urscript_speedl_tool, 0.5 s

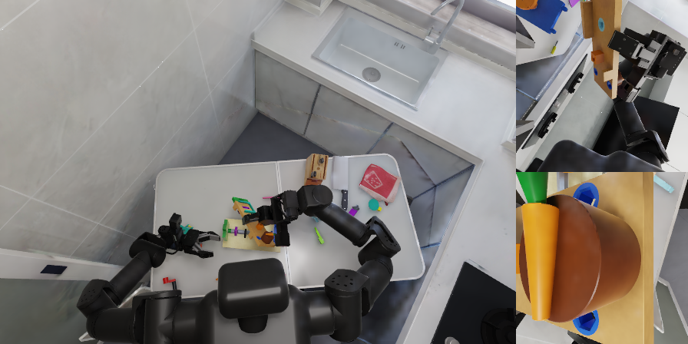R -28 1138 222, -65 75 -14, -75 -66 -3, 76. L -169 1162 136, 97 -13 -19, -23 -51 -83, 69. Camera 1373, 0 93 35, 100 0 0

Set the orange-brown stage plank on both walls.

speedl(in_tool([0.007, -0.023, 0.025, 0.13, 0.00, -0.68]), a=5) # right
rq_move(102) # right
speedl(in_tool([-0.085, 0.039, -0.108, -0.31, -0.55, 0.35]), a=5) # left
rq_move(89) # left
